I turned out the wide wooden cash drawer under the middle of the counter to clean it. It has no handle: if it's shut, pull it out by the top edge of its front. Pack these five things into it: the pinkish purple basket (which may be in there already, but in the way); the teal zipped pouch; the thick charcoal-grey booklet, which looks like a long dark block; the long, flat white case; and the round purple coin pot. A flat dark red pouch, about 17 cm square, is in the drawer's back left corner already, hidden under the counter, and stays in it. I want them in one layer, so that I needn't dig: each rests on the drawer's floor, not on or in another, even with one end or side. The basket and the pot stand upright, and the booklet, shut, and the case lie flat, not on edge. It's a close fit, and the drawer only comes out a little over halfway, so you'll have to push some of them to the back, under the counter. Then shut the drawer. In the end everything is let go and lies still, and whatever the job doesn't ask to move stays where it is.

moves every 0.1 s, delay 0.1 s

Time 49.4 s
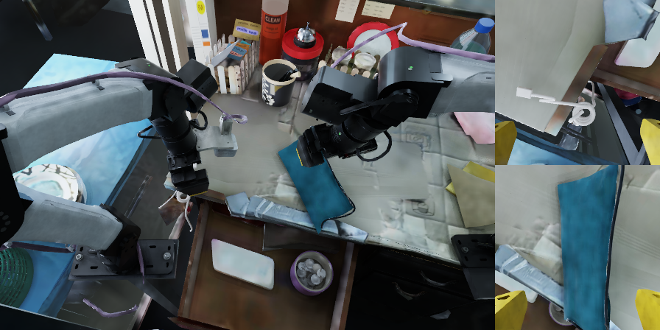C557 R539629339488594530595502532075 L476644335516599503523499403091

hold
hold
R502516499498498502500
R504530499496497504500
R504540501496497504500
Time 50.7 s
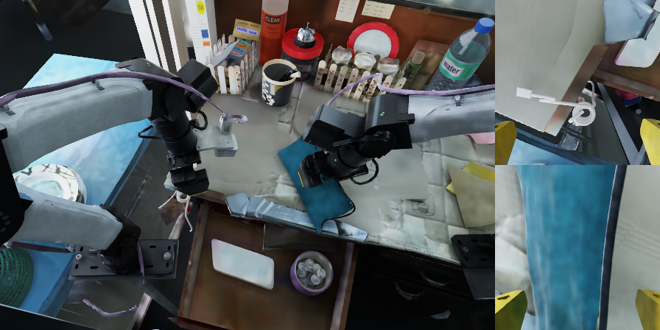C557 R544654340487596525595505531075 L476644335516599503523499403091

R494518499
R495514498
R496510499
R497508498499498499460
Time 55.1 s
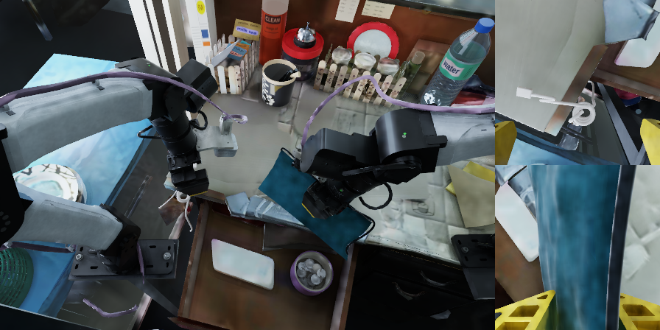C557 R536643318477596517572505569030 L476644335516599503523499403091

R496502496
R496502496
R496502496
R496502496
R496502496
R496502496
R497502497
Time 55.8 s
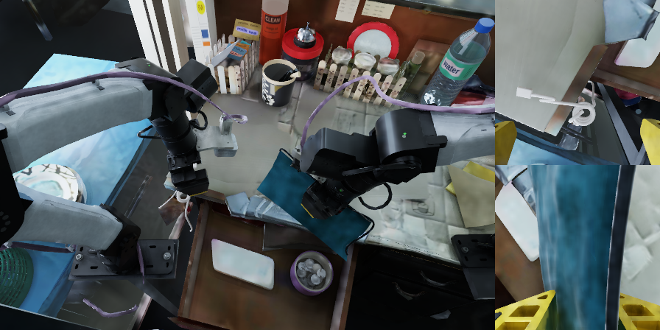C557 R535642317475596517571506570030 L476644335516599503523499403091

R498502498
R499502499
R499502499
R490504487500495500490
R482506475499490501490
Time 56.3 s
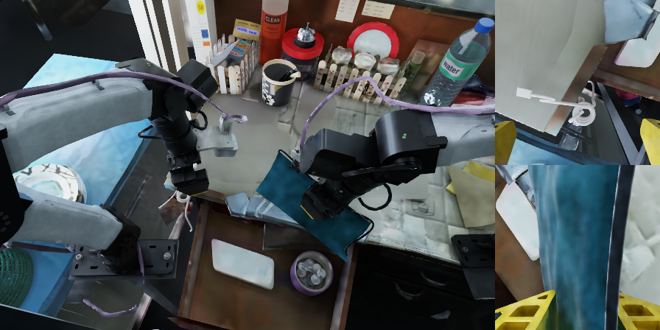C557 R535643316475596516570506571030 L476644335516599503523499403091

R474506465498486502490
R470501461498485504490
R469497462497485505490
R471496463497486505490
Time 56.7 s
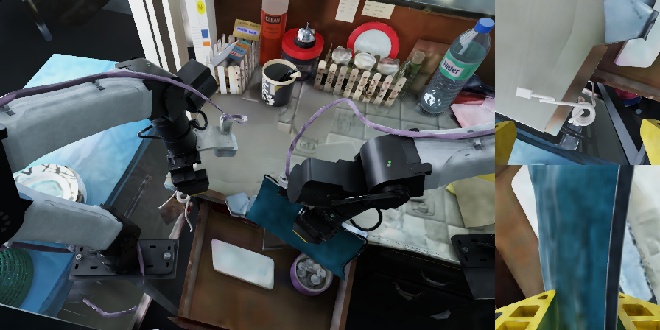C557 R529647304474596510558507581030 L476644335516599503523499403091

R473499463497485504490
R474502462497484504490
R476502464497485504490
R476508466497485504490
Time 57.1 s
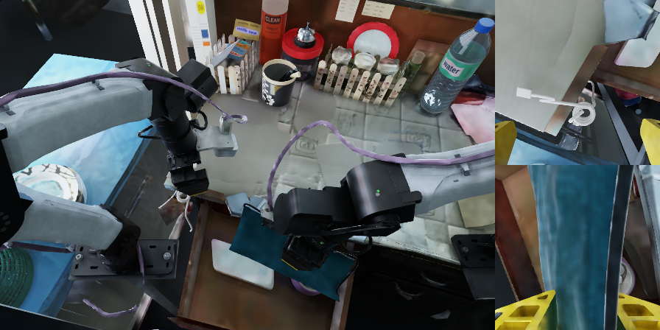C557 R522650290471596502542511590030 L476644335516599503523499403091

R476513467497484504490
R478513473497486504490
R485522481498492503490
R489527487499497502490
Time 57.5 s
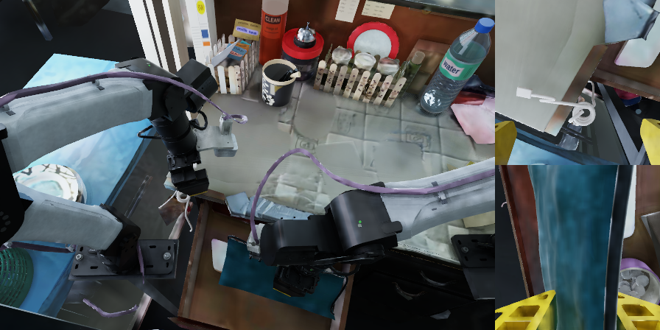C557 R518657282471596496531513594030 L476644335516599503523499403091

R492534490501501501490
R496543493
R498548496
R497545500501503502490
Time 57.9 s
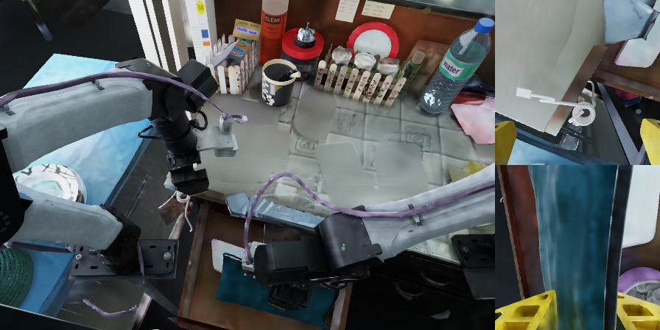C557 R518671279473596496529512595029 L476644335516599503523499403091

R494543501500503503490
R492541500500503504490
R491537499500503504490
R492536497500503504490
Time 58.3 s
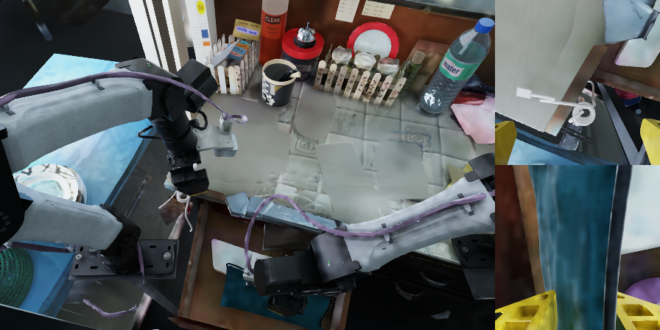C557 R518683279473596496530512595029 L476644335516599503523499403091

R493536495500502503490
R492530495500502504490
R492524496500502503490
R495514499500503502490
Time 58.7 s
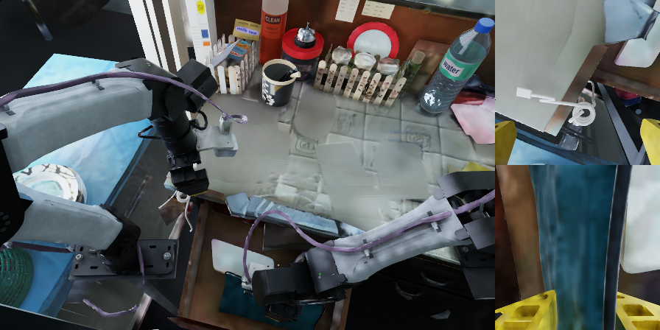C557 R516692277469595495529514595029 L476644335516599503523499403091

R500511500
R502508501501503499527
R503507501501502498527
R503507502501502498523
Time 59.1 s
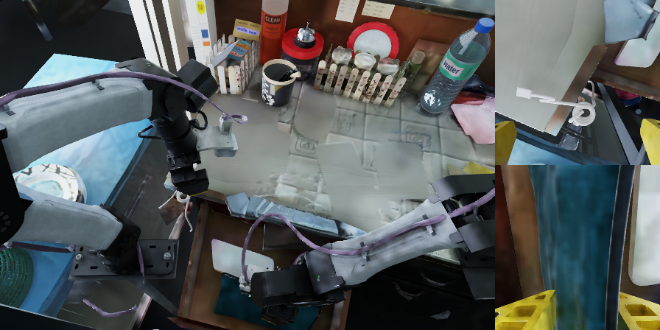C557 R516693276468595495529514595055 L476644335516599503523499403091

R502506502
R498482501501502501500
R494460500500502503500
R495441498500502502500
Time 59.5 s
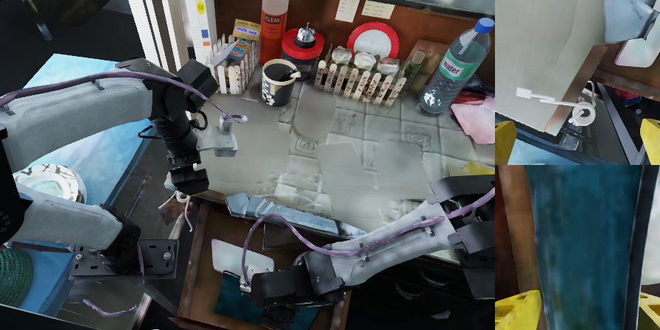C557 R516693276470595495529514595055 L476644335516599503523499403091

R494423495500502504500
R497431482502502504500
R504449470504502502500
R511471468505502499500
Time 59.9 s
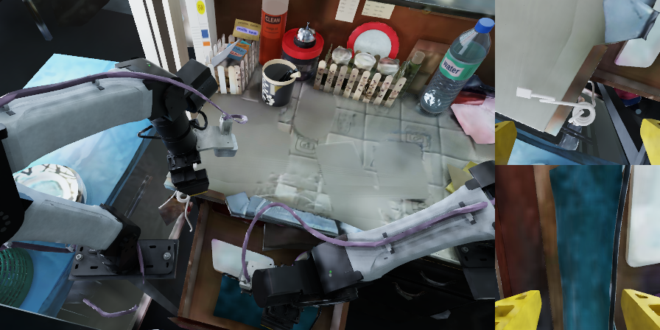C557 R515676271466594496527514595055 L476644335516599503523499403091

R519490469506503495500
R520498474507505495500
R516500477508506496500
R515501473508505497500
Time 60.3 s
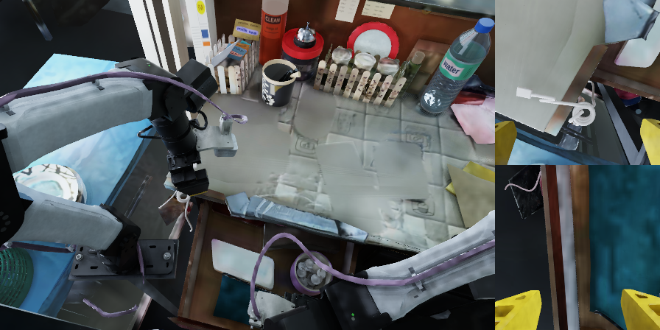C557 R521675259470595500526508596055 L476644335516599503523499403091

R515503470509505497500
R515504474509505497500
R513515480510505497476
R510524488510505497476
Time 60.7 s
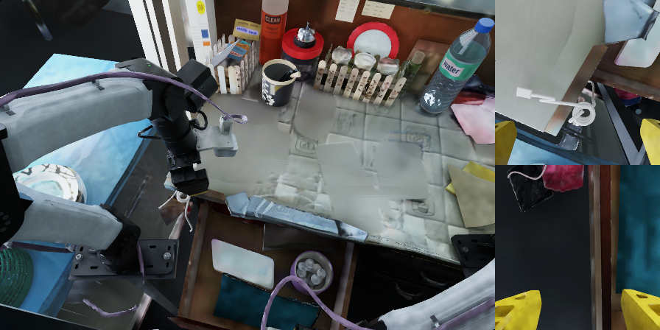C557 R526677245471596506524501597038 L476644335516599503523499403091

R507529494510506497487
R505521501508506497500
R502515504507505499476
R499511505506504500476
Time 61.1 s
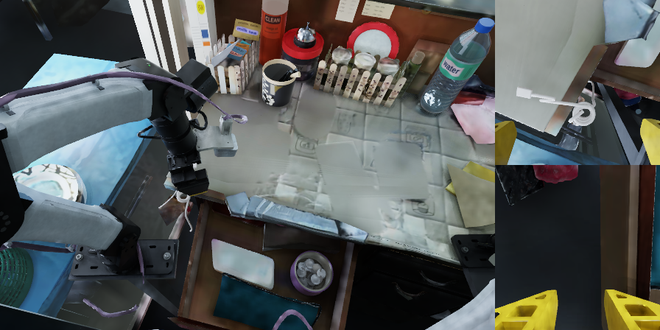C557 R528685243475596512525495597019 L476644335516599503523499403091

R497512505506504501489
R498514504506503500500
R499513504505503500500
R498510503504503500500
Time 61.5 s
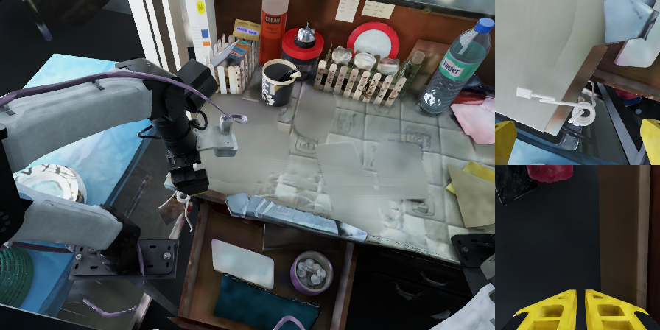C557 R528690243475596515526492596006 L476644335516599503523499403091

R498508504504503501500
R497507503504503501500
R498508503504502501500
R498506503504502501500
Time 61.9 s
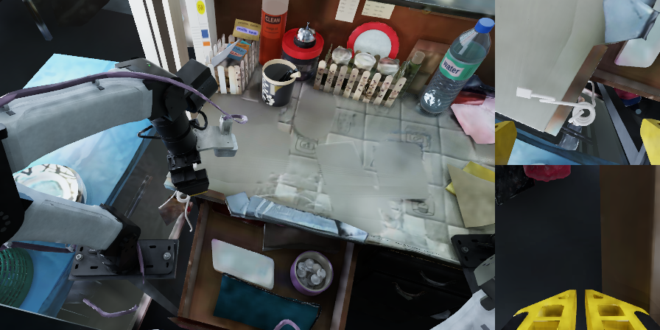C557 R528692243476596516526490596006 L476644335516599503523499403091

R498504503503502501500
R497501503503503501500
R497500503503503502500
R497500504503503501500
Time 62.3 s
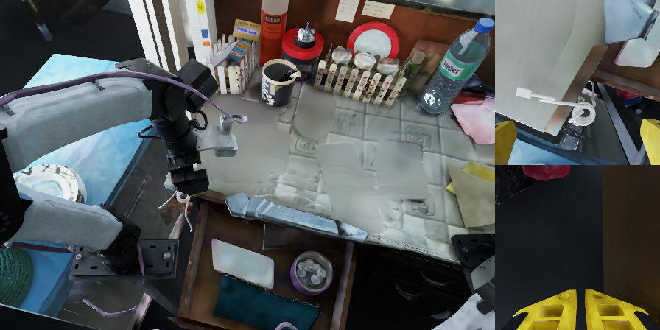C557 R528693243476596516526490596006 L476644335516599503523499403091

R499500505503502501500
R499500504503502501500
R499501504503502501500
R499500505503502501500
R499500505503502501500
R500501505503502501500
R500501505503502500500
R500501505503502500500
R500501505503502500500
R500501505503502500500
R500501505503502500500
R500500505503502500500
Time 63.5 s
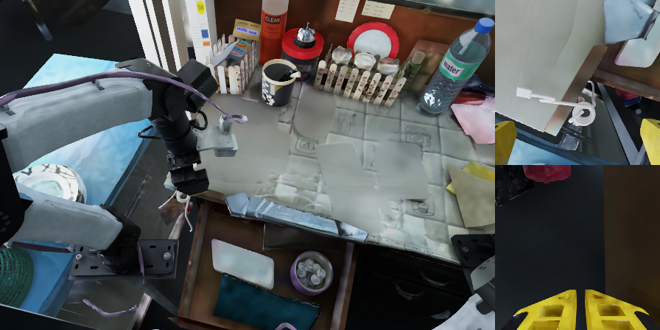C557 R527693243475595517526490596006 L476644335516599503523499403091

R500500504
R501500503
R501500502
hold
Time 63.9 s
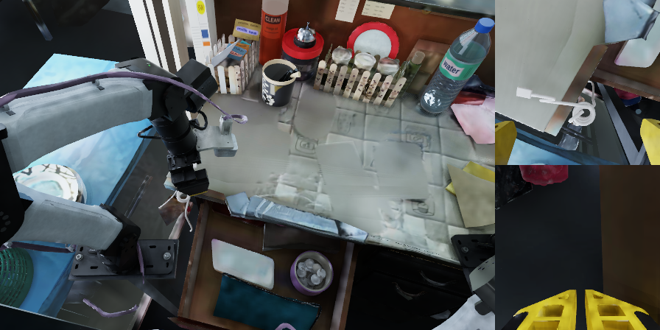C557 R527693243474595518527489596006 L476644335516599503523499403091

hold
R502496514502502500500
R502492527504502499500
R505493533505502499500
R505490534506502499500
R505488538507502498500
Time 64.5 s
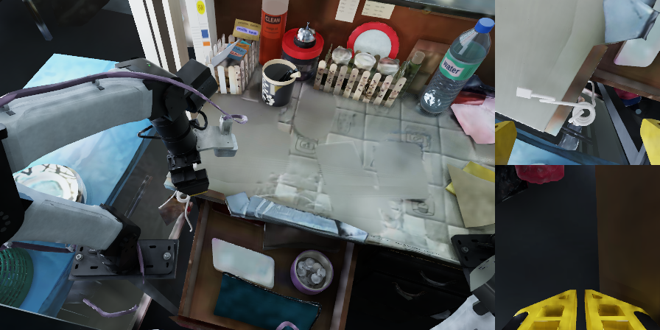C557 R529695246475595520527487596005 L476644335516599503523499403091

R507488542509502498500
R510489550511502497500
R512489558513502497500
R515490565517502496500
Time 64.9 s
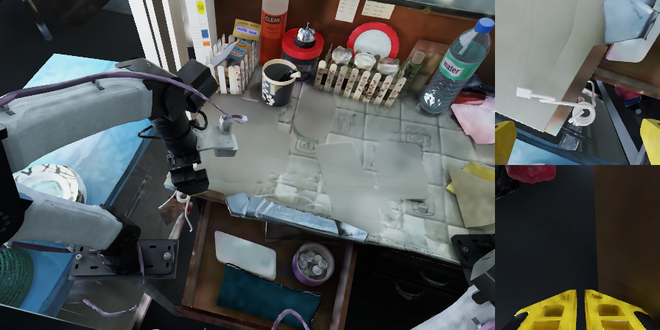C557 R531695254476594524527483595005 L476644335516599503523499403091

R517491570520501495500
R517492567520501494500
R517492567521500494500
R517491567521500494500
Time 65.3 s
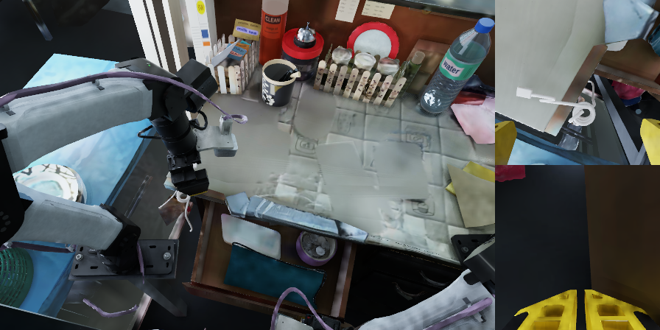C557 R534697267480592535527471592005 L476644335516599503523499403091

R517489563520500494500
R517488563520500494500
R518489564520500494500
R517488561519500494500
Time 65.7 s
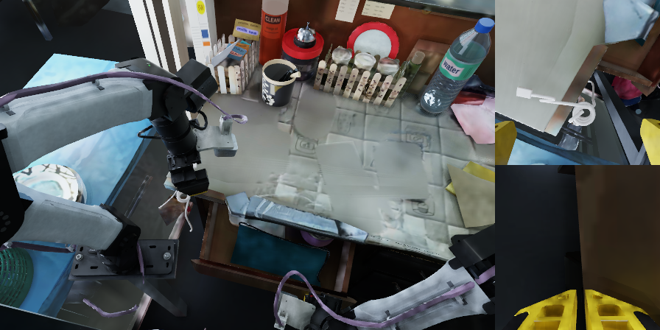C557 R538698280483586548526457587005 L476644335516599503523499403091

R518490561520500494500
R519492561520500493500
R520493560520499493500
R520493559519499493500
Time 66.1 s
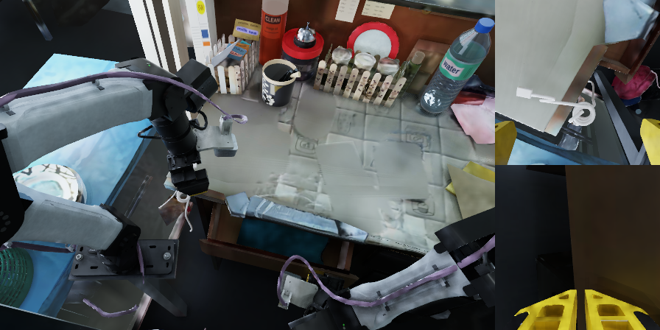C557 R543699296487579560523443579005 L476644335516599503523499403091

R521493559519499492500
R517489553516500494500
R513485547513500496500
R511485540510500498500
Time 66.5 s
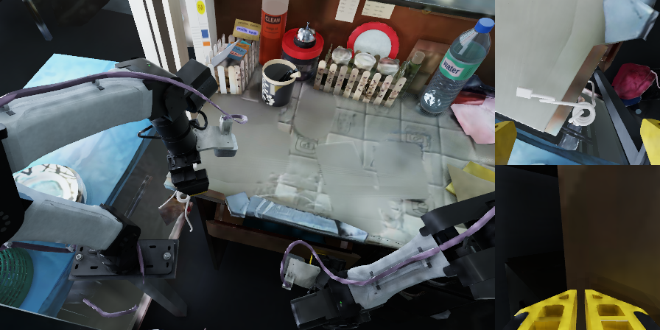C557 R546700307489573568521435573005 L476644335516599503523499403091

R509485534507499498500
R507485528505499499500
R508485531506501498500
R509485534506502498500
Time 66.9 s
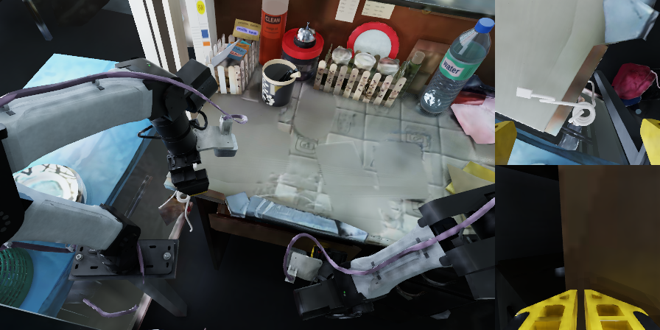C557 R546700309486572568519435573005 L476644335516599503523499403091

R511485537507503497500
R514485540508504497500
R516486543509504496500
R517486542509505495500
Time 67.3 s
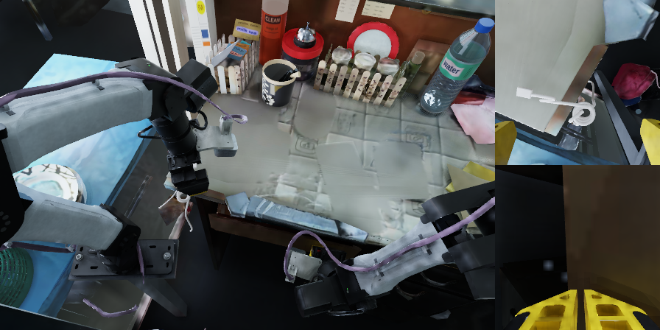C557 R545700309482574565519438576004 L476644335516599503523499403091

R518486542510505495500
R514481529507506495500
R510476515504506496500
R506472502501505497500
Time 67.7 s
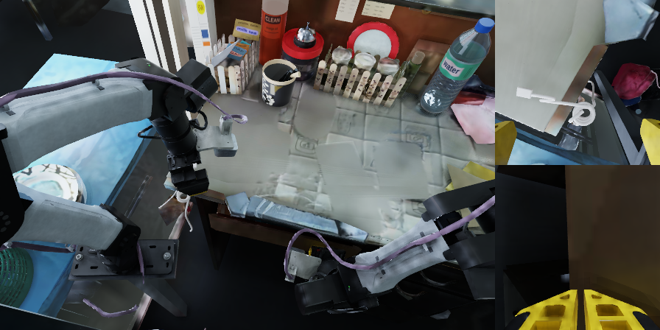C557 R545699309483575564519439576004 L476644335516599503523499403091

R502466490498505498500
R497464478496504500500
R493464467493503502500
R492457458489502503516
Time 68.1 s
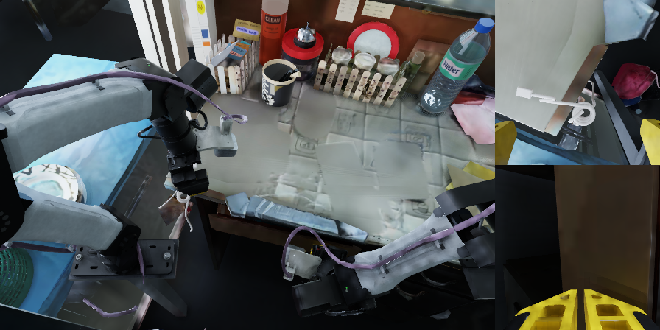C557 R543692304485575564521439576004 L476644335516599503523499403091

R494449456485502503516
R497438467482503504533
R499432477481503504526
R502432486481503503538
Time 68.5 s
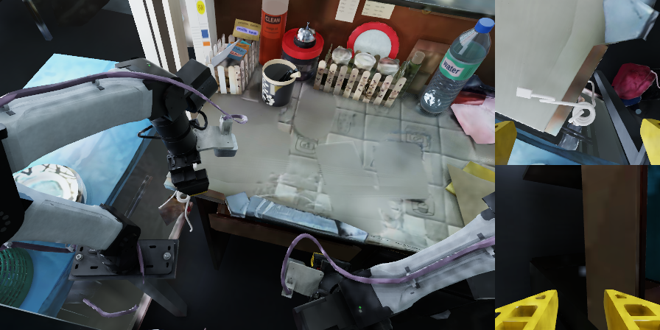C557 R539674292481584552524453585051 L476644335516599503523499403091

R502435489482502502525
R503439487482501502538
R504441486482500502526
R505457489486500501513
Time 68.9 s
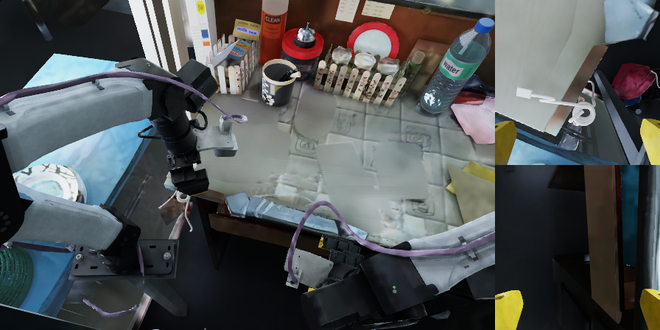C557 R538657287478590539526467591094 L476644335516599503523499403091

R506473493491500500500
R506487498494500499500
R507493500496501498500
R504492500496501500500
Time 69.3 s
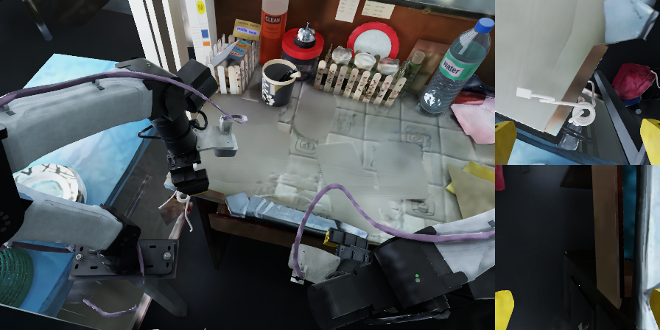C557 R539654286479591535526470592094 L476644335516599503523499403091

R502492501496501501500
R501491500496501501500
R501491501496501501500
R501491501497501502500
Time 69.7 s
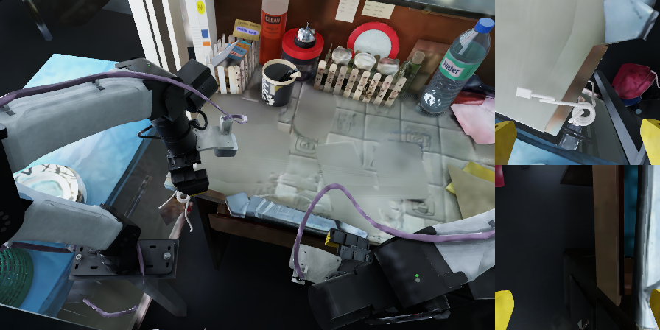C557 R539654286480591535525470592094 L476644335516599503523499403091

R500491501497501502500
R500491501497501502500
R500491501497501502500
R500491501497501502500
R500491501497501502500
R500491501497501502500
R500491500497501502500
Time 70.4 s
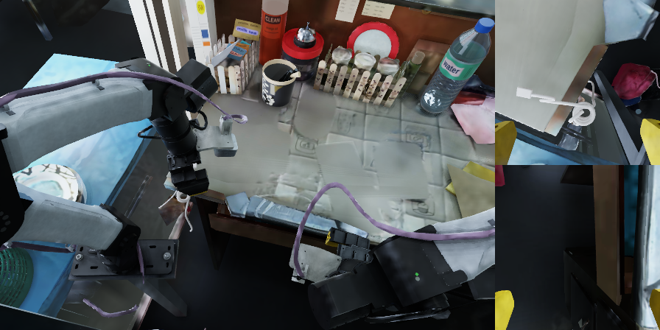C557 R539653286480592534526472592094 L476644335516599503523499403091

R500494500
R501497499
R501498500
R501498500
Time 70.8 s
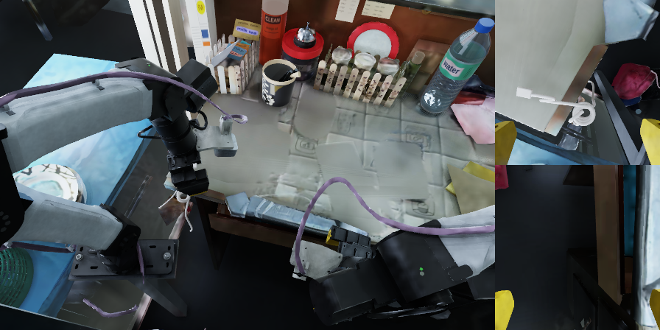C557 R539652286479592533526473593094 L476644335516599503523499403091

R501498500
R501497500
R501497500
R501498500
R500498501
R500498500
R500498500
R500498500
R500498500
R500498500
R500498500
R500498500
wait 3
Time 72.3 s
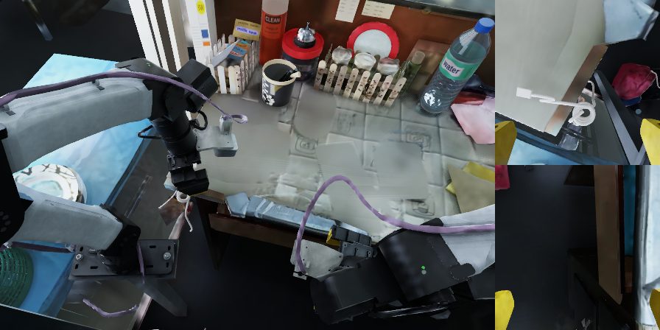C557 R539652286479592532527474593094 L476644335516599503523499403091

done
